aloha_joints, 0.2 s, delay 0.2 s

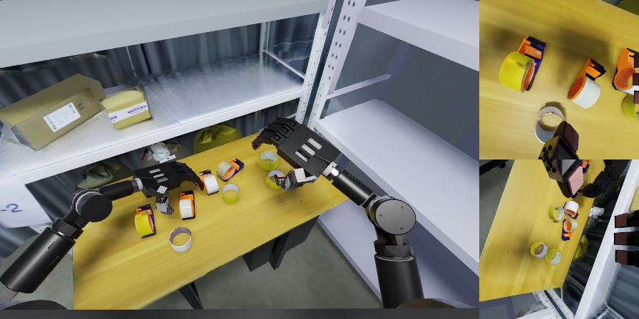R joints 115 -94 -96 -98 -116 -42 116, 583 -130 372, -1 91 -42, 100 -1 -5, 95, tips -33 88 164, 16 190 211, 12 214 185, 12 233 155. L joints 49 69 128 76 111 37 34, 577 240 154, -35 -76 -55, -84 -1 54, 117, tips -33 -92 162, 55 -217 211, 49 -243 186, 46 -261 153. Torso joints 25. Base. Camera 113 -3 932, 67 -1 -75, 0 -100 1
[0.859, 1.204, 2.227, 1.335, 1.941, 0.646, 0.588, 0.96, -0.033, -0.092, 0.162, 0.055, -0.217, 0.211, 0.049, -0.243, 0.186, 0.046, -0.261, 0.153, 2.011, -1.633, -1.683, -1.704, -2.023, -0.733, 2.028, 0.81, -0.033, 0.088, 0.164, 0.016, 0.190, 0.211, 0.012, 0.214, 0.185, 0.012, 0.233, 0.155, 0.025, 0.000, 0.000, 0.000]

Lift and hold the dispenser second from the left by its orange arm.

[0.855, 1.173, 2.253, 1.266, 1.611, 0.502, 0.908, 0.96, -0.033, -0.093, 0.162, 0.055, -0.217, 0.211, 0.049, -0.243, 0.185, 0.046, -0.260, 0.153, 2.011, -1.633, -1.683, -1.704, -2.023, -0.733, 2.028, 0.81, -0.033, 0.088, 0.163, 0.015, 0.190, 0.211, 0.012, 0.214, 0.185, 0.011, 0.232, 0.155, 0.025, 0.000, 0.000, 0.001]
